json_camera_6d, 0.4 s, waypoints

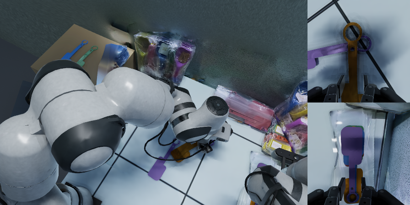R 418 313 799, 6 47 88, 92 32 -24, 33. L 184 178 959, 0 48 88, 46 78 -43, 38. Camera 954, 0 -47 -88
{"right": {"position": [0.418, 0.313, 0.799], "rotation": [0.395, -0.820, 0.414, 0.917, 0.322, -0.236], "gripper": 0.033}, "left": {"position": [0.184, 0.178, 0.959], "rotation": [0.888, -0.400, 0.225, 0.459, 0.778, -0.428], "gripper": 0.038}}

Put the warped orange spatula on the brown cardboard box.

{"right": {"position": [0.418, 0.313, 0.799], "rotation": [0.395, -0.820, 0.414, 0.917, 0.322, -0.237], "gripper": 0.032}, "left": {"position": [0.189, 0.183, 0.974], "rotation": [0.883, -0.410, 0.226, 0.469, 0.774, -0.427], "gripper": 0.038}}
